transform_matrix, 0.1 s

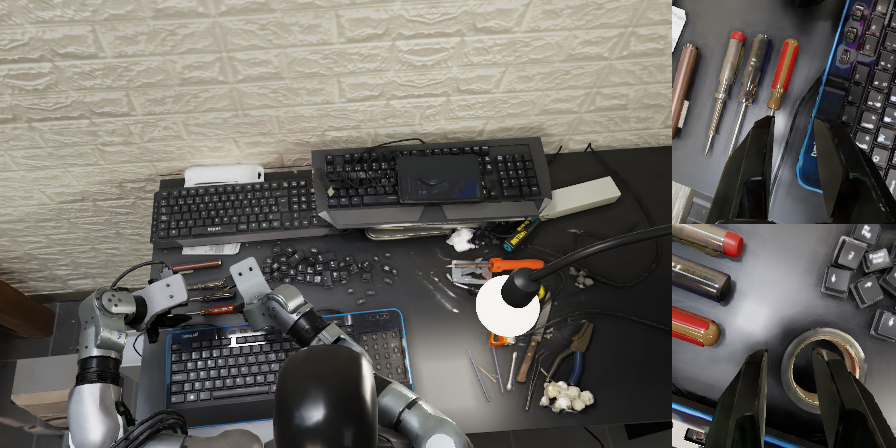R 318 151 29, 45 19 -87, 41 -91 1, 24. L 276 276 97, 25 -48 -84, -94 -34 -8, 22. Camera -49 -10 1014, 48 1 -88, -2 -100 -2
right matrix: 0.793 0.414 0.446 0.318 0.368 -0.910 0.191 0.151 0.485 0.013 -0.874 0.029; gripper: 0.024
left matrix: 0.251 -0.936 0.248 0.276 -0.805 -0.344 -0.484 0.276 0.538 -0.078 -0.839 0.097; gripper: 0.022

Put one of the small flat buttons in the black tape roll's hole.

right matrix: 0.811 0.357 0.464 0.328 0.314 -0.934 0.171 0.122 0.494 0.007 -0.869 0.040; gripper: 0.019
left matrix: 0.251 -0.936 0.248 0.276 -0.805 -0.344 -0.483 0.276 0.538 -0.078 -0.840 0.097; gripper: 0.021
